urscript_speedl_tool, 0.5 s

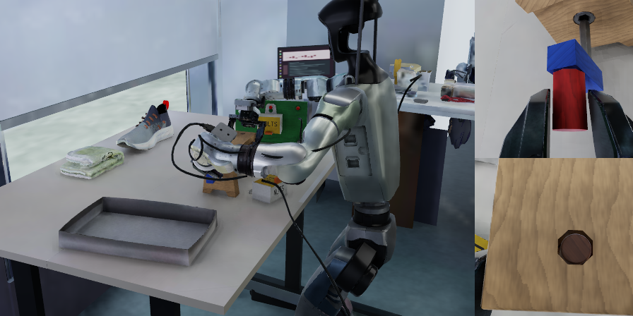R 14 460 1456, -20 75 -63, -95 -1 30, 73. L -75 445 1205, -6 57 82, 83 48 -28, 18. Camera 549, 0 33 94, 100 0 0

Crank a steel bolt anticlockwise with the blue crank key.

speedl(in_tool([-0.001, 0.000, -0.001, 0.00, 0.00, 0.00]), a=5) # right
rq_move(160) # right
speedl(in_tool([0.012, 0.001, 0.013, 0.00, 0.00, 0.00]), a=5) # left
rq_move(255) # left
